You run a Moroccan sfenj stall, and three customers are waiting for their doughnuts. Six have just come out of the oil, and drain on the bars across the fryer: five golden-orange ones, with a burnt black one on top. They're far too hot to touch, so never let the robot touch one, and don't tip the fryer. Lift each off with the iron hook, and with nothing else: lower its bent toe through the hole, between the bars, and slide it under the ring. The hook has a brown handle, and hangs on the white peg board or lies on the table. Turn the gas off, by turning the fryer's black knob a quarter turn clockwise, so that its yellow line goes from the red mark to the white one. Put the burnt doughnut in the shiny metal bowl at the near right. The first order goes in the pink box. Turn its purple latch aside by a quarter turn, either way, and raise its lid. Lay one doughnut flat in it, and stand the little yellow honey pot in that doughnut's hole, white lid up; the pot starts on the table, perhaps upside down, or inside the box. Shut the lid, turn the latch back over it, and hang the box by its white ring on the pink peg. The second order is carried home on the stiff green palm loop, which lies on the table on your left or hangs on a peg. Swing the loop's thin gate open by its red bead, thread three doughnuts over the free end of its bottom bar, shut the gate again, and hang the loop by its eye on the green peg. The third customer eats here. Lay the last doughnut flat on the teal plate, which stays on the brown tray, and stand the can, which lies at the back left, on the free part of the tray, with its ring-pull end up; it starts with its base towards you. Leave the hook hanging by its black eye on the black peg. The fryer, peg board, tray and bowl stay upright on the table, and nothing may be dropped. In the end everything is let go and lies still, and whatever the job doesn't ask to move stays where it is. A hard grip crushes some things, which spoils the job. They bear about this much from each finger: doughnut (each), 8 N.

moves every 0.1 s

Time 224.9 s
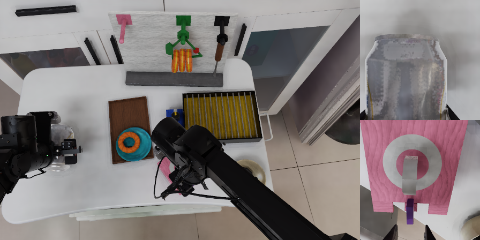C568 R510675278503600496579500561025 L421682299498592538600500507066

L501499498504499500490
L501502501504499500490
L500503502504499500490
L500501503504500501490
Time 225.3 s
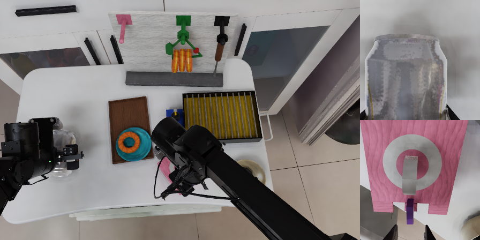C568 R510675278503600496579500561025 L422685296498592538600499508066

L500500504505500501490
L500498505505500501490
L499499506504500500490
L499501505503500500490
